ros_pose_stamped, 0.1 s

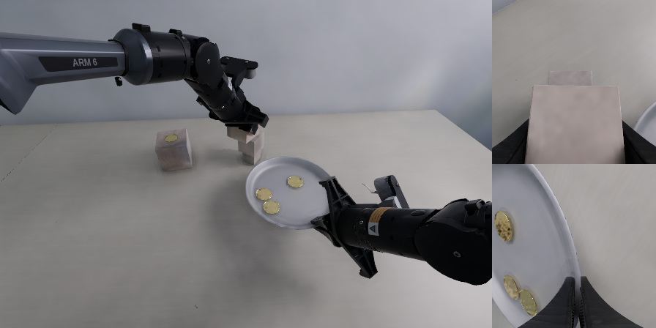R 245 -151 67, 55 34 -76, -66 -38 -65, 3. L 456 -6 149, 47 -31 -83, -56 -83 -1, 55. Camera 16 -16 443, 72 1 -69, -1 -100 -2
right_pose: {position: {x: 0.2448, y: -0.1510, z: 0.0667}, orientation: {x: -0.814, y: 0.466, z: -0.166, w: 0.304}}
right_gripper: {position: 0.0025}
left_pose: {position: {x: 0.4562, y: -0.0060, z: 0.1494}, orientation: {x: 0.913, y: -0.282, z: 0.282, w: 0.083}}
left_gripper: {position: 0.0553}

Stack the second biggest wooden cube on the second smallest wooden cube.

right_pose: {position: {x: 0.2447, y: -0.1509, z: 0.0666}, orientation: {x: -0.814, y: 0.467, z: -0.166, w: 0.303}}
right_gripper: {position: 0.0000}
left_pose: {position: {x: 0.4757, y: -0.0135, z: 0.1437}, orientation: {x: 0.906, y: -0.275, z: 0.310, w: 0.090}}
left_gripper: {position: 0.0139}
